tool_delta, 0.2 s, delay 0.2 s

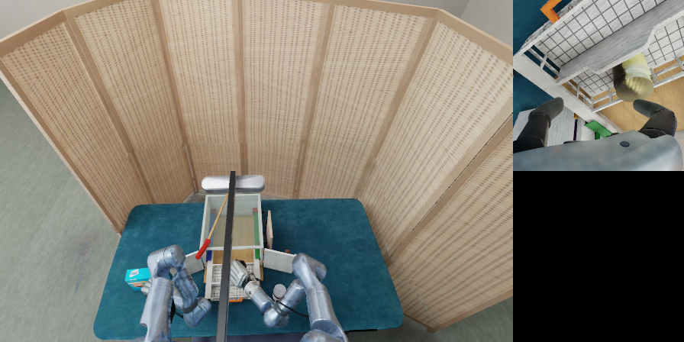R -59 1159 463, 22 89 41, -85 -3 52, 76, tips 7 85 132, 0 148 144, -13 85 74, -31 81 76, -47 82 64. L -380 1131 392, -1 98 21, -87 -11 48, 90, tips -13 70 135, -3 149 149, 13 71 73, 29 75 69, 47 77 66. Camera 1283, 1 73 69, 100 -1 0

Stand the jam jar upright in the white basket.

R487434504500509500506t500500500i500500500 L500500500500500500504t500501500i500499500l500500500
